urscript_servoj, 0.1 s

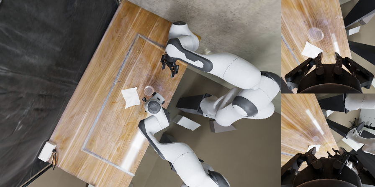R joints -6 -1 -15 -124 29 94 48, 433 -288 285, -21 61 -76, -77 38 51, 85. L joints -15 6 -19 -131 3 139 27, 443 -48 179, 3 -2 -100, -95 32 -4, 45. Camera 502 -31 1392, 3 -5 -100, -90 -43 0
servoj([-0.1022, -0.0091, -0.2689, -2.1569, 0.5138, 1.6373, 0.8345]) # right
rq_move(0) # right
servoj([-0.2640, 0.1035, -0.3307, -2.2880, 0.0539, 2.4217, 0.4791]) # left
rq_move(119) # left

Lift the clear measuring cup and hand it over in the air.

servoj([-0.1109, 0.0503, -0.2759, -2.1008, 0.5500, 1.5903, 0.8518]) # right
servoj([-0.2955, 0.2199, -0.3289, -2.1947, 0.1215, 2.4282, 0.4139]) # left
rq_move(120) # left
